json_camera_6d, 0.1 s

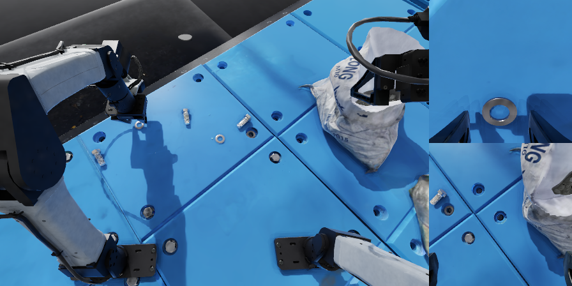R 295 -92 335, -5 -7 100, 100 -2 5, 98. L -246 -74 615, -2 38 92, 100 0 2, 47. Camera 566, 2 -40 -92
{"right": {"position": [0.295, -0.092, 0.335], "rotation": [-0.016, -0.997, -0.071, 0.999, -0.019, 0.048], "gripper": 0.098}, "left": {"position": [-0.246, -0.074, 0.615], "rotation": [-0.002, -0.925, 0.381, 1.000, 0.005, 0.018], "gripper": 0.047}}

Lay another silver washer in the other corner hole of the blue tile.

{"right": {"position": [0.295, -0.092, 0.335], "rotation": [-0.015, -0.997, -0.071, 0.999, -0.019, 0.048], "gripper": 0.098}, "left": {"position": [-0.246, -0.065, 0.627], "rotation": [-0.012, -0.909, 0.417, 1.000, -0.003, 0.022], "gripper": 0.048}}
